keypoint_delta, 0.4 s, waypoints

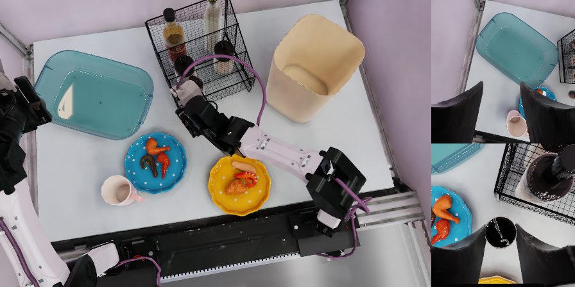R -72 918 329, -50 64 58, 75 -2 66, 40. L -405 661 261, -28 58 76, 94 0 34, 54. Camera 1046, -1 97 26, 100 1 0

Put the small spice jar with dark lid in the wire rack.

R567401539548495548491496489 L500500500504500502496500498
